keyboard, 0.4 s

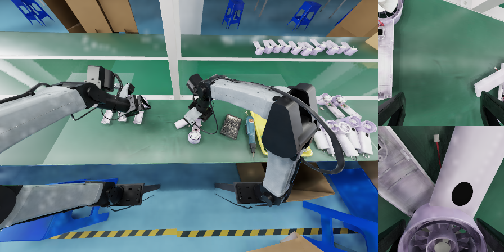R 63 503 327, -7 99 15, -73 -15 66, 70. L -219 426 305, 40 83 38, 88 -46 8, 76. Camera 545, 2 89 46, 100 -2 0

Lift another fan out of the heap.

R> a8 r43 w2 i3 q3 j8 x14 L> d21 r18 s10 k3 q1 l10
